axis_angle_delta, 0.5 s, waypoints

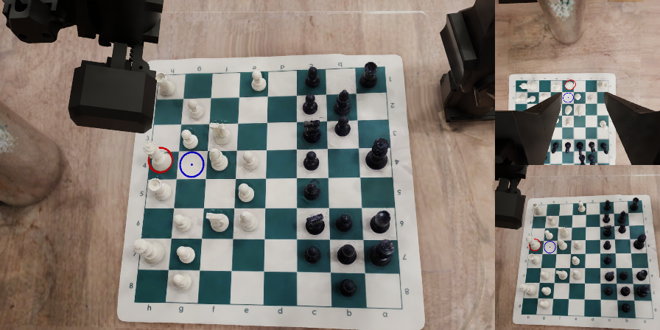R 374 36 190, 37 -2 -93, -2 -100 1, 53. Camera 204 282 575, 12 -34 -93, -99 -1 -13

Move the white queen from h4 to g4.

position: 1.8 3.1 -11.0; rotation: 0.02 1.00 0.00 21.9; gripper: 3.2
